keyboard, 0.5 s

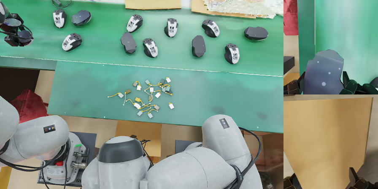R -41 1175 73, 27 91 30, 21 -36 91, 89. L -581 854 567, 1 100 2, 4 -2 100, 73. Camera 975, 0 95 31, 100 0 0

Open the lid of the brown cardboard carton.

R> d2 r79 w49 i9 q4 l9 x34 L> x29
